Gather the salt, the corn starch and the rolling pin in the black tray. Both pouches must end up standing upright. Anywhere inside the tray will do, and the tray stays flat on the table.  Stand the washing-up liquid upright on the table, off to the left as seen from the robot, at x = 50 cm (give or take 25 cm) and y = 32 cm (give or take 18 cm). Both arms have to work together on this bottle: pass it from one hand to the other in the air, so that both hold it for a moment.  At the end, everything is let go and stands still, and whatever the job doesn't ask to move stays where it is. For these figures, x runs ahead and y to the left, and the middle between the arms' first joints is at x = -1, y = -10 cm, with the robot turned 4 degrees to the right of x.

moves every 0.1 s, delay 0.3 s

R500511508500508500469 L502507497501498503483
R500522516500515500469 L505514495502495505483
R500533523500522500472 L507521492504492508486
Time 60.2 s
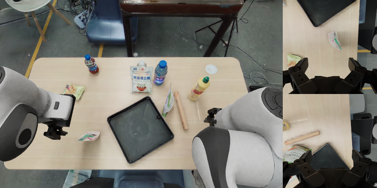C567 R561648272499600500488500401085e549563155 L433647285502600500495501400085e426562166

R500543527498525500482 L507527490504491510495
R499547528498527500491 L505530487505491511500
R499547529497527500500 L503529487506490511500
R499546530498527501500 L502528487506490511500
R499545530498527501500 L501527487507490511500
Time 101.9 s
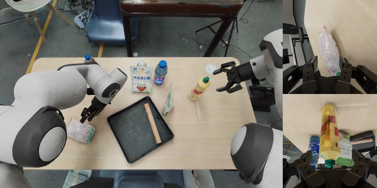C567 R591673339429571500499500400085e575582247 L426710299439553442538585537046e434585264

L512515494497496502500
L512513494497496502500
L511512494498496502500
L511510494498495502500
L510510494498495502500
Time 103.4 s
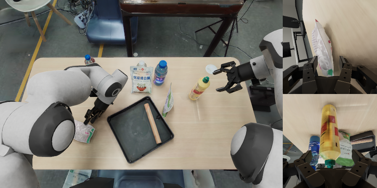C567 R591673339429571500499500400085e575582247 L428716298442550436534587536046e435592269

L499498499
L499498499
L499498499
L494498494
L490499489
L490500488
L488501487
L488502489
L489503490
L489504491
L491504494
L491504494
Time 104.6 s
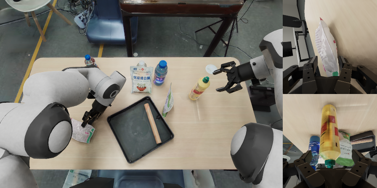C567 R591673339429571500499500400085e575582247 L426714294442548435533588535046e434590267

L491504494503501499500
L490504494503501499500
L491503495502502499500
L493503497
L494503499502502499500
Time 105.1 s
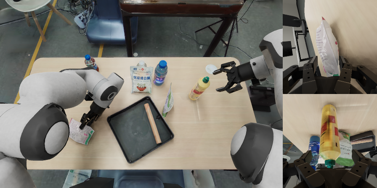C567 R591673339429571500499500400085e575582247 L424715291442549434533587535046e433588266

L495504500503502499500
L495504501503502499500
L495504501503502500500
L495503501
L497502501
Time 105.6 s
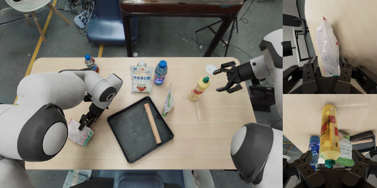C567 R591673339429571500499500400085e575582247 L423715290443549434534587536046e433587266

hold
hold
hold
hold
hold
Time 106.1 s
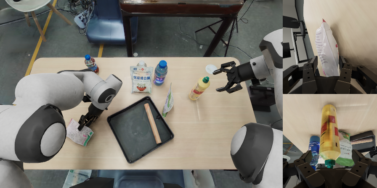C567 R591673339429571500499500400085e575582247 L422715290442550436534586537046e433587265

L501500500500500500460
L501500500499500500460
L501500500499500500460
L501500500499500500465
L501500500499500500474
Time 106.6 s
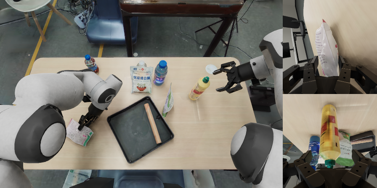C567 R591673339429571500499500400085e575582247 L422715290441550437534586537039e433587265

L501500500499500500483
L501500500499500500492
hold
hold
L498485503504500495500
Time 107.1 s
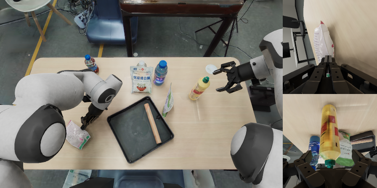C567 R591673339429571500499500400085e575582247 L422715290441550437534586537001e432586265

L496471507509500490499
L482469510513500486499
L468470510516500483499
L465477505514500484499
L459484502515500484499
L459490502515501484499
L466493501513501487499
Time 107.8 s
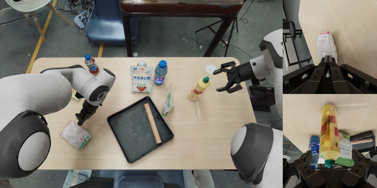C567 R591673339429571500499500400085e575582247 L417709295447563443543577547001e428578257

L470498501512501488499
L475503501512502489499
L485509500509502491499
L491512499506502494499
L496514499504502497499
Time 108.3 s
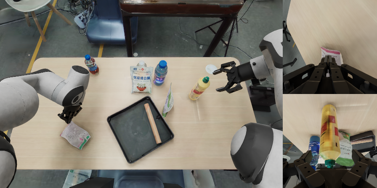C567 R591673339429571500499500400085e575582247 L404706297460580455553561559001e421568245

L498514501503502498499
L498511502
L496512504
L495513505
L494514505
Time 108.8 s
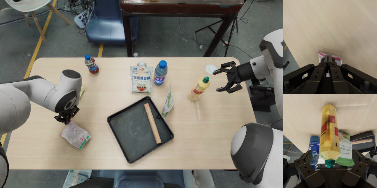C567 R591673339429571500499500400085e575582247 L401710297464584460557554562001e420567243

L494515506
L493515507
L494515507
L495515507
L495515507
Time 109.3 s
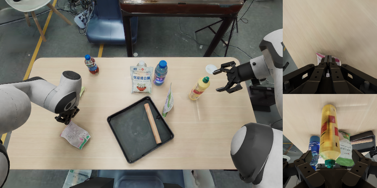C567 R591673339429571500499500400085e575582247 L400711297464584461558554561001e419567244

L496515507
L497515506
L498514505
L499514505
L499514505
